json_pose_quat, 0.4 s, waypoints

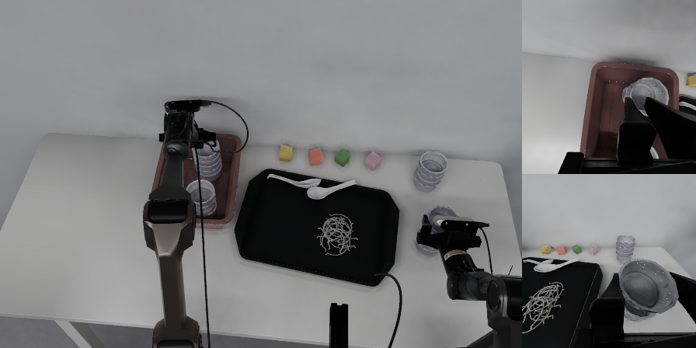R 353 -302 133, 94 0 -35, 0 -100 0, 76. L 539 349 162, 47 4 -88, 8 -100 0, 26. Camera -322 98 1237, 58 4 -81, 7 -100 0
{"right": {"position": [0.353, -0.302, 0.133], "rotation": [0.001, -0.822, 0.001, -0.570], "gripper": 0.076}, "left": {"position": [0.539, 0.349, 0.162], "rotation": [0.012, -0.969, -0.040, -0.245], "gripper": 0.026}}

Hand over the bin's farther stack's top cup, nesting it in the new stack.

{"right": {"position": [0.353, -0.303, 0.115], "rotation": [0.000, -0.822, 0.002, -0.570], "gripper": 0.065}, "left": {"position": [0.541, 0.349, 0.158], "rotation": [0.011, -0.968, -0.040, -0.246], "gripper": 0.027}}
